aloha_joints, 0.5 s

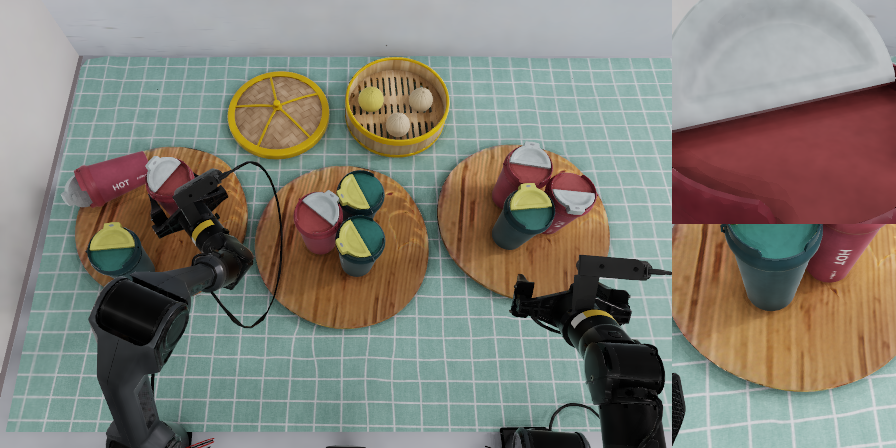R joints -5 46 -41 -1 49 1, 229 -316 222, 67 -10 -74, -9 -99 5, 99. L joints -24 115 -50 -71 -65 33, 445 328 101, 76 62 -22, 62 -78 -7, 77. Camera 6 1 969, 39 2 -92, 2 -100 -1
[-0.416, 2.011, -0.880, -1.242, -1.130, 0.567, 0.77, -0.085, 0.800, -0.717, -0.017, 0.855, 0.021, 0.99]

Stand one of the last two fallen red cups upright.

[-0.421, 2.009, -0.893, -1.236, -1.154, 0.565, 0.66, -0.085, 0.800, -0.717, -0.017, 0.855, 0.021, 1.00]
